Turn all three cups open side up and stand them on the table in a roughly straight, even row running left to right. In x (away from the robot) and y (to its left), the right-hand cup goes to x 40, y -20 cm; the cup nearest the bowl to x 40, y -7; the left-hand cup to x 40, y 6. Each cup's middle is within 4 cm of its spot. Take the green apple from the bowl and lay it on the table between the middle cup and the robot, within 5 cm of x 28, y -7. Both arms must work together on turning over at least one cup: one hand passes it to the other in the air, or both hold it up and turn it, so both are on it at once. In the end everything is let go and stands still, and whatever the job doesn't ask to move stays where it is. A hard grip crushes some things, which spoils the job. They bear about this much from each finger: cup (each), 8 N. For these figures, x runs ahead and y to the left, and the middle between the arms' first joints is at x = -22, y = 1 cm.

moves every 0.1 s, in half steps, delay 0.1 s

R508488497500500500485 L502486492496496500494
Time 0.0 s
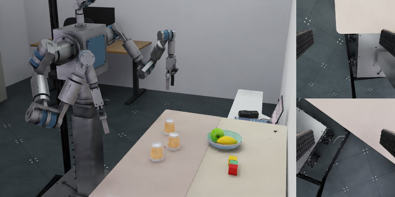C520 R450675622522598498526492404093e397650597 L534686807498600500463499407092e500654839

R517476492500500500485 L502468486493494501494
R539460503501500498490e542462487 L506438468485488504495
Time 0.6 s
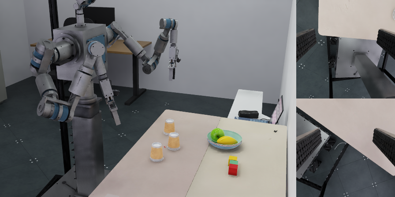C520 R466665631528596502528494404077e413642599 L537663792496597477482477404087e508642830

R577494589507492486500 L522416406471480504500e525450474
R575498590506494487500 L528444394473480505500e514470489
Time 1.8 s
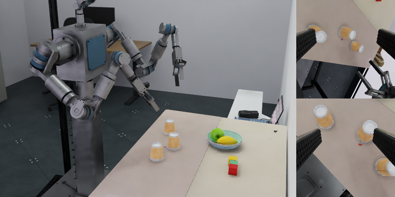C520 R508673691553581524542500409077e426657631 L544655738506575434518434427087e499651814

R526566594508492488500
R525570592508494488500e453548544
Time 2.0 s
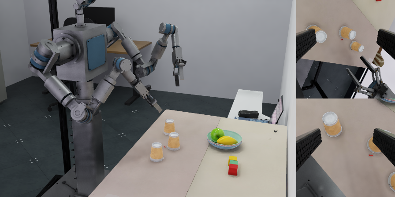C520 R512679701556578528545500410077e423662635 L544655738506575434518434427087e499651815

R526570590507494486500e453544544
R527570579504496491500 Le507498514
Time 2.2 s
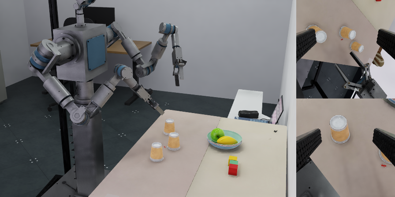C520 R515687711559574532547501412077e418667640 L544655738506575434518434427087e499651815

R531564565503496493500 Le506498516
R527544541
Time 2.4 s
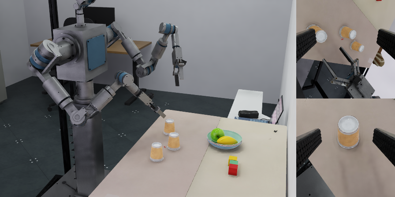C520 R519695719561572534548501412077e415670643 L544655739506575434518435426087e500650816

R520530518
R513514506
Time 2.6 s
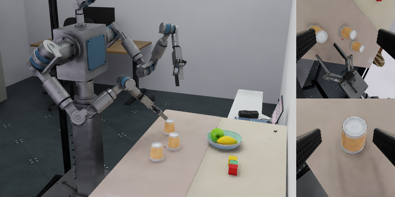C520 R521699723561571535549501413077e414671645 L544655739506575435518435426087e500650816

R502504501
hold
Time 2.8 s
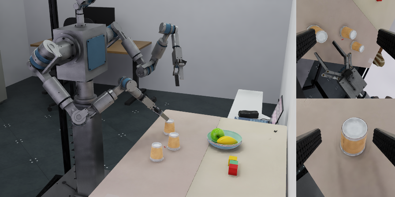C520 R522700724561571535549501413077e414671646 L544655739506575434518435426087e500650816

hold
hold
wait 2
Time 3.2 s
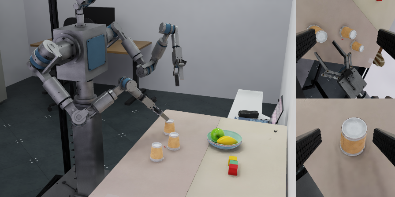C520 R522700723562571535548501413077e414671646 L544655739506575434518435426087e500650817

hold
R513510495 L496496494
R528520493 L494490488497498501500
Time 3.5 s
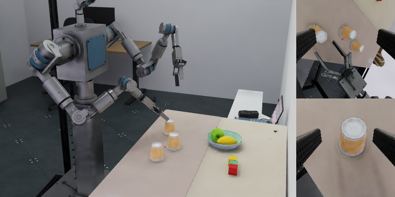C520 R523701723562571535549501413077e414671646 L544655738506575435518435426087e500650816

R531528499 L492496479493494501500
R533532505 L489504473491494500500
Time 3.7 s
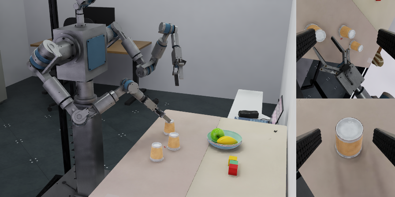C520 R527704722562571534548500412077e415670646 L543654736507574433520433428087e499651815

R523526507 L487510472492494503500
R514516509 L489508471490492502500e478526505
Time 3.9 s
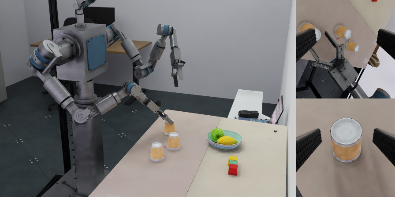C520 R529707723562571534548500412077e416670647 L542655734508572431521431430087e497653815

R508508506 L489508471490492502500e477528511
R505506504 L487510472490492502500
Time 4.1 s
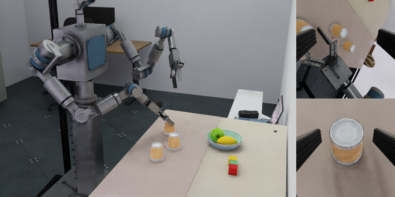C520 R530708724562571535548501413077e416670648 L541655730509569428524429434087e494656815

R504504502500500500476 L487510472490492502500
R502502501500500500476 L487512472490492502500
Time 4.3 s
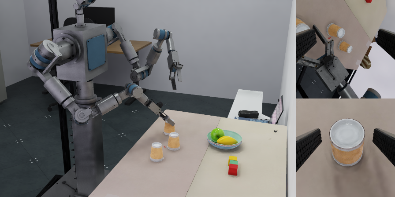C520 R531709724562571535548501413072e416670648 L540656727511567426527427437087e491659815

R502502501500500500485 L487510472490492502500e473526514
L487510472490492502500e477524520
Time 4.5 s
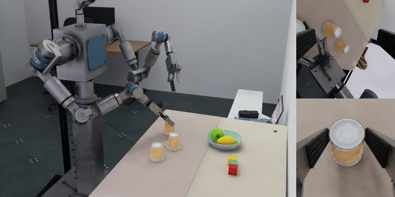C520 R531709724562571535548501413055e417670648 L538657724513564424529424441087e487662815

R500482500 L489512473491494500500
R500466500 L489512473490492502500
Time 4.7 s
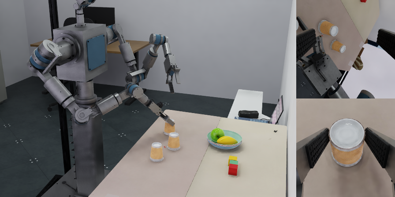C520 R531708724562571535549500413055e417670648 L537658721515561422531423445087e485665816

R498452486502502501500 L489510473490492502500
R496444471505504503500 L489510473490492502500e475522519
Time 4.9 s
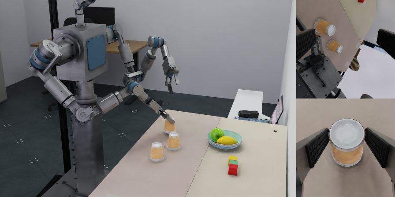C520 R531704724562571535549501413055e418669648 L536659718517558421533421449087e481667816

R494456453522516506500 L488510470490492502500e478520527
R491474434538530509500 L489514473491494500500
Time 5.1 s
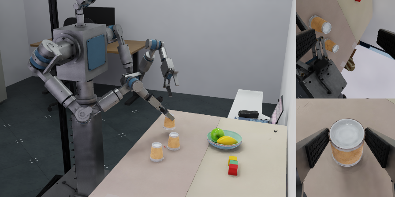C520 R531698721562570536546505411055e418668646 L535660715519555419536419453087e477669817

R488486428549538512500 L489512473490492502500
R488488426559542517500 L489512473490492502500
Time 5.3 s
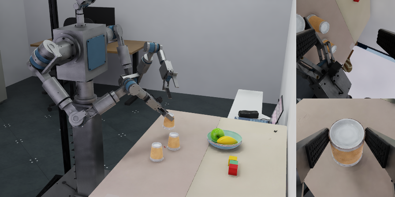C520 R530695713564566539533522408055e412671644 L534661712521552418537418457087e474672818

R488492428560542517500 L489510471490492502500e476516522
R489494429561544516500 L489510471490492502500e484514530
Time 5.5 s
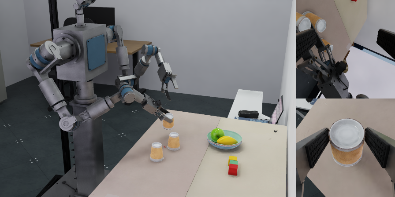C520 R529693706567561543517544412055e404675642 L532662708523549416539416462087e470674818

R489492429559544515500 L490512473491494500500
R489490429559544515500 L491512472490492502500
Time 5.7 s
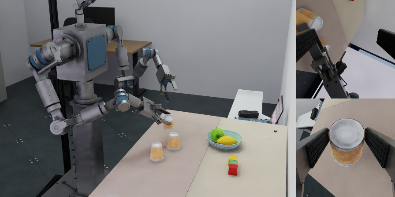C520 R528692698571554545499564423055e395677643 L532663705526546415540415466087e467675820

R493486430559544515500 L494512471490492502500
R496486429559542517500 L494512471492494503500e489508519
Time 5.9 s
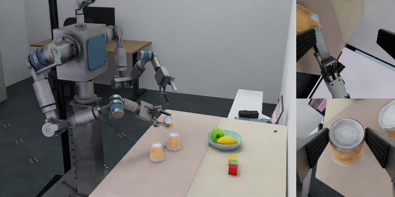C520 R527691690576548544483580442055e388679646 L531664702528543414542414471087e463677820

R502476430559542515500 L494512471495496502500e510502525
R507466435561544516500 L498514472
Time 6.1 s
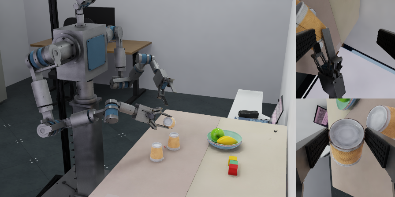C520 R527689681580543541470589465055e383680649 L530665699529541413544414474087e462677821

R520454454557542516500 L502512472
R529444472555540515500 L507512472
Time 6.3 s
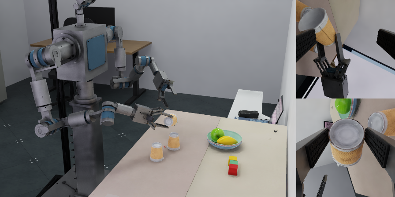C520 R529683674585538536459591500055e383681657 L530667695530541414544414475087e462677821

R525452481538528509500 L507510475e526492510
R519464487522518504500 L507508477e534492516
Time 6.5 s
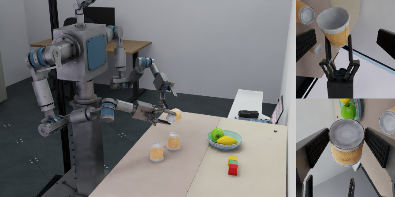C520 R531679673587537533457589516055e385680661 L530668693529540413544414475087e463677820

R512482494512508503500 L506506487
R503496499 L505500498
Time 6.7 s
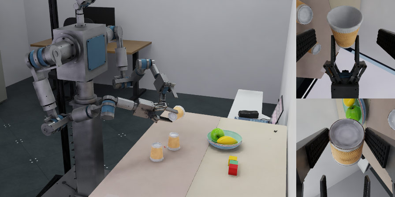C520 R533675672588536531456587525055e388680664 L531669690530540413544414475087e466676821

L500500500
hold
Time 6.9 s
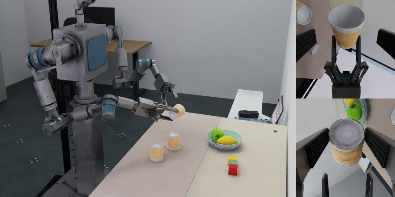C520 R533675672588536531456586525055e388680665 L531669690530540413543414475087e467676821

hold
L505506489
L508510477
